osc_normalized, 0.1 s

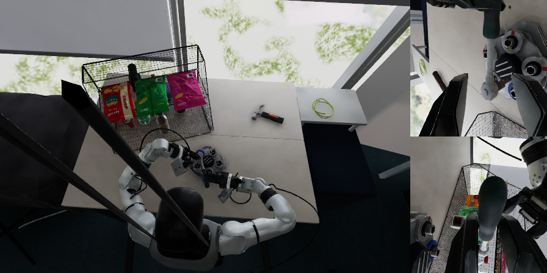R 231 -42 148, 15 97 -16, -4 17 98, 18. L 286 9 180, 4 -72 -70, -22 67 -71, 40. Camera -42 -44 986, 48 2 -88, 9 -100 2

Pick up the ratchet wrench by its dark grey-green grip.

[0.000, 0.000, 0.000, 0.000, 0.000, 0.000, 1.00, -0.002, -0.027, -0.036, 0.003, 0.002, 0.004, 0.01]
